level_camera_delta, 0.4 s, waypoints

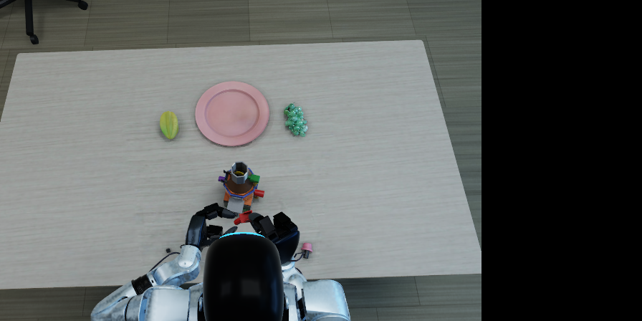R 18 874 213, -84 10 54, -3 -99 15, 25, tips -52 66 119, -50 98 126, -62 41 42. L -31 889 203, 98 -1 20, -20 15 97, 22, tips 6 72 131, 6 98 128, 45 43 58. Camera 1082, -1 92 38, 100 1 0

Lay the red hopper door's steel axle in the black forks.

R500500500500500500475i500500500 L509501502500501500478t499506498i499496498m500500500
